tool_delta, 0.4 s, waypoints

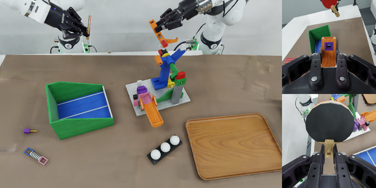R -202 573 700, 71 68 19, 1 26 -97, 18. L 77 567 728, -85 43 -30, -20 26 95, 31. Camera 896, 2 82 58, 100 -2 0

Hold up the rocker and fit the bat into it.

R638454545500546459482 L500500503499500500470
